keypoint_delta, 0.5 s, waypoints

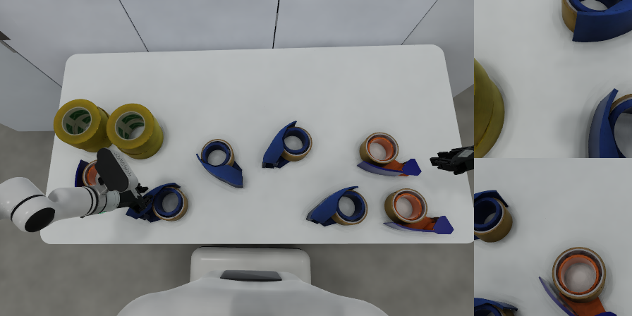R 426 670 162, -36 91 21, 83 21 51, 15. L -272 781 101, 24 95 19, 60 0 -80, 15. Camera 849, -4 97 24, 100 4 0

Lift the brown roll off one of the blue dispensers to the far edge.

R500500500503501502496499498 L499505499492499513510499489
